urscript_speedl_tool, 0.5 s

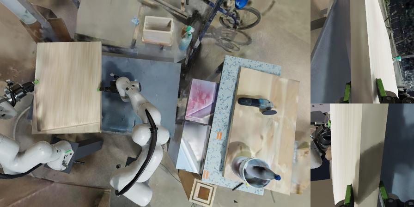R -439 1229 278, -96 28 0, 28 94 18, 38. L -939 1224 337, 68 29 67, 32 -94 8, 38. Camera 1287, 0 99 14, 100 0 0

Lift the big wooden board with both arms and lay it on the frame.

speedl(in_tool([-0.002, 0.011, 0.002, -0.07, -0.01, 0.01]), a=5) # right
rq_move(101) # right
speedl(in_tool([0.000, -0.012, 0.004, -0.01, 0.00, 0.00]), a=5) # left
rq_move(93) # left
